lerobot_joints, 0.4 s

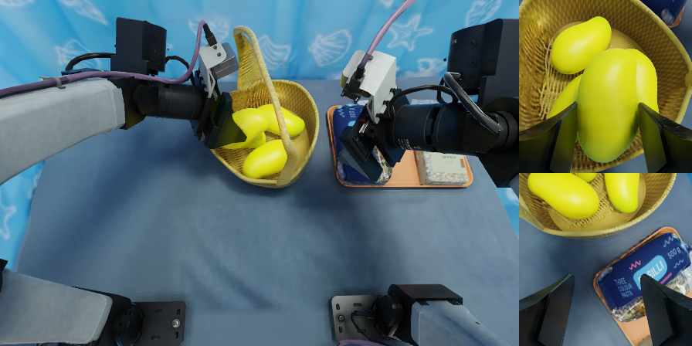R joints -1 65 51 -42 -34 -50, 274 -162 163, 48 55 -69, 83 -55 14, 69. L joints -11 98 58 -13 53 33, 344 35 109, 20 -86 -48, -92 -33 21, 60. Camera 50 1 558, 39 -2 -92, -3 -100 1
{"right_j1.pos": -1.1, "right_j2.pos": 65.3, "right_j3.pos": 51.3, "right_j4.pos": -41.6, "right_j5.pos": -34.1, "right_j6.pos": -50.1, "right_grip.pos": 80, "left_j1.pos": -10.9, "left_j2.pos": 97.7, "left_j3.pos": 58.3, "left_j4.pos": -13.5, "left_j5.pos": 53.4, "left_j6.pos": 32.5, "left_grip.pos": 69}

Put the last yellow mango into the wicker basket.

{"right_j1.pos": -1.1, "right_j2.pos": 65.3, "right_j3.pos": 51.3, "right_j4.pos": -41.6, "right_j5.pos": -34.1, "right_j6.pos": -50.1, "right_grip.pos": 81, "left_j1.pos": -11.9, "left_j2.pos": 97.3, "left_j3.pos": 53.5, "left_j4.pos": -5.8, "left_j5.pos": 55.0, "left_j6.pos": 33.8, "left_grip.pos": 22}
